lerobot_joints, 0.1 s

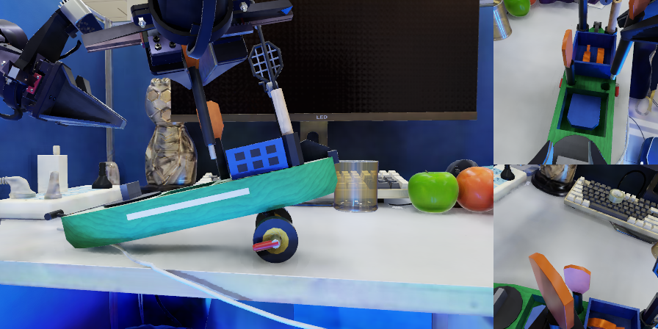R joints 61 101 69 -2 50 13, 345 35 180, 91 10 -40, 20 -96 21, 11. L joints -4 106 76 -39 64 67, 385 131 144, 11 -91 -40, -99 -13 4, 24. Camera -33 -16 111, 100 0 -4, 0 -100 0
{"right_j1.pos": 61.2, "right_j2.pos": 100.5, "right_j3.pos": 69.4, "right_j4.pos": -2.1, "right_j5.pos": 49.6, "right_j6.pos": 12.8, "right_grip.pos": 12, "left_j1.pos": -3.7, "left_j2.pos": 105.8, "left_j3.pos": 76.5, "left_j4.pos": -39.2, "left_j5.pos": 63.8, "left_j6.pos": 66.7, "left_grip.pos": 27}

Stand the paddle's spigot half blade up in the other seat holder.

{"right_j1.pos": 60.2, "right_j2.pos": 100.7, "right_j3.pos": 68.0, "right_j4.pos": 0.3, "right_j5.pos": 48.2, "right_j6.pos": 11.7, "right_grip.pos": 0, "left_j1.pos": -3.7, "left_j2.pos": 105.5, "left_j3.pos": 76.4, "left_j4.pos": -39.5, "left_j5.pos": 65.0, "left_j6.pos": 66.6, "left_grip.pos": 27}
